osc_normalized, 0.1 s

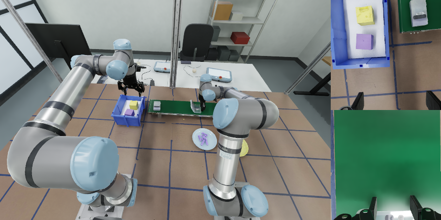R 671 -249 82, 0 -12 -99, -100 0 0, 49. L 489 254 362, 2 2 -100, -7 -100 -2, 87. Camera -115 29 936, 66 3 -75, 6 -100 2

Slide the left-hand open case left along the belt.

[0.002, 0.023, 0.000, 0.006, 0.001, 0.000, -0.13, 0.000, 0.000, 0.000, 0.000, 0.000, 0.000, -1.00]
